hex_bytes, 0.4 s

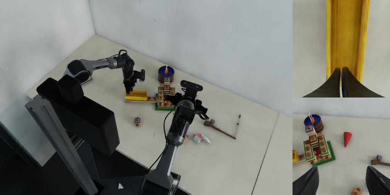R 167 804 606, 21 63 74, 93 12 -36, 57. L -96 1066 881, 3 100 2, -6 2 -100, 1. Camera 1176, -1 79 61, 100 1 0

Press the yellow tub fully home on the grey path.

8008008008008008006A08017F67FB7FC7FA7EAFAE
